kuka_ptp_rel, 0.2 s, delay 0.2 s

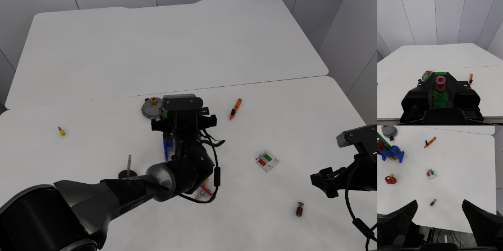R joints -6 59 -36 11 43 -23, 241 -301 174, 49 9 -87, 18 -98 -1, 99. L joints -54 115 -74 -78 -52 56, 443 17 201, 96 1 -27, 0 -100 -3, 20. Camera 14 44 688, 60 -6 -80, -10 -99 0

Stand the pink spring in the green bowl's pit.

R: GRIP(99.6)
L: PTP_REL {A1 0.02, A2 0.20, A3 0.21, A4 0.32, A5 -0.06, A6 -0.49}
L: GRIP(0.0)
